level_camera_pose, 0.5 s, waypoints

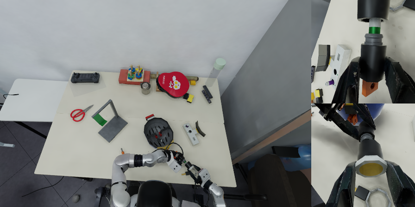R 221 978 137, -59 37 72, 78 4 62, 36. L 165 984 200, 74 66 9, -54 67 -51, 28. Camera 1061, 2 87 49, 100 -2 0
R555744284441537572578504562036 L541746300574566509446567449028

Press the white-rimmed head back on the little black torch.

R553745286440538571578505563024 L541746300574566509446567449014
